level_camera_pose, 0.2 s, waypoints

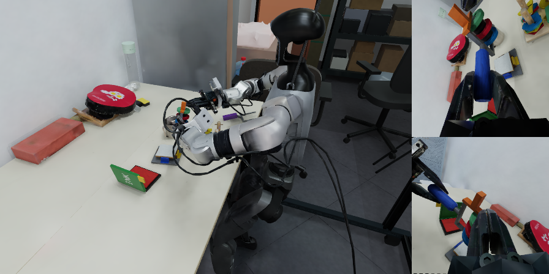R -56 404 778, -90 -5 -44, -38 -41 83, 1. L -84 434 670, -31 38 87, 57 81 -15, 20. Camera 627, 0 57 82, 100 0 0
R486601444410495456462459583001 L479609417469538587557581485020

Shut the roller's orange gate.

R489600446410496456461460583002 L479609417469538587558580485008
